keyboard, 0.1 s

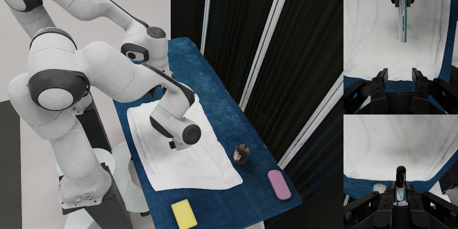R -16 919 664, -25 71 66, -93 0 -35, 16. L -59 873 798, -1 100 0, -94 0 -35, 43. Camera 1055, 0 79 61, 100 0 0

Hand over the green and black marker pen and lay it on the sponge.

R> d3 s15 x15 L> a4 r7 w10 x1
